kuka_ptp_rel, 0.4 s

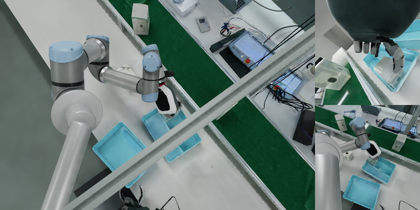R joints -3 -84 119 -184 -117 91, -25 -11 135, 31 95 3, -95 30 7, 96, tips 39 54 200, 47 167 207, 32 113 125, 3 132 142, -23 143 118. L joints -54 -120 -130 42 161 164, 395 268 222, 21 2 -98, -1 -100 -2, 88, tips -28 64 201, -35 167 209, -19 114 125, -3 124 104, 16 127 84. Camera 152 3 1516, 14 23 -96, 86 -51 0

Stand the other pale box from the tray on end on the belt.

L: PTP_REL {A1 0.79, A2 -0.72, A3 2.93, A4 -0.38, A5 0.70, A6 0.73}
L: GRIP(96.1)
